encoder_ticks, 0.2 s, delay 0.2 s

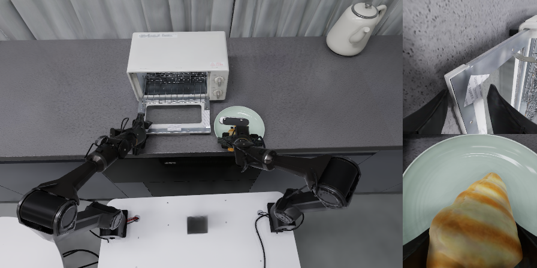R joints 52 77 -34 -59 41 101, 266 -164 26, 66 -7 -75, -10 -99 1, 73. L joints -20 74 -32 -8 7 -83, 307 181 42, 67 -25 -70, 66 -24 71, 47. Camera -160 -7 848, 48 -2 -88, -5 -100 0
2639,2929,1657,1374,2519,3199,73,1818,2887,1687,1962,2132,1104,47

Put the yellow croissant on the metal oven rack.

2645,2931,1659,1362,2521,3215,70,1818,2887,1687,1962,2132,1104,48
